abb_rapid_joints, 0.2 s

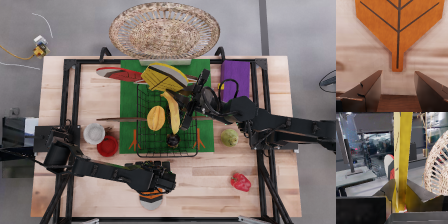R joints -13 80 60 24 10 5, 134 -14 388, 39 92 8, 92 -38 -10, 6. L joints -18 122 94 -62 0 70, -123 74 57, 0 1 -100, -4 100 1, 32. Camera -2 -3 920, 13 -1 -99, 0 -100 1
T_ROB_R: MoveAbsJ [-13.0,79.6,60.3,24.4,10.3,4.6], vmax, fine, tool0;
T_ROB_R: g_MoveTo 5.7;
T_ROB_L: MoveAbsJ [-17.6,121.7,94.4,-62.4,0.0,70.0], vmax, fine, tool0;
T_ROB_L: g_MoveTo 31.6;

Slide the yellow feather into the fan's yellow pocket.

T_ROB_R: MoveAbsJ [-17.4,78.7,63.7,17.7,2.0,3.4], vmax, fine, tool0;
T_ROB_R: g_MoveTo 0.0;
T_ROB_L: g_MoveTo 32.2;
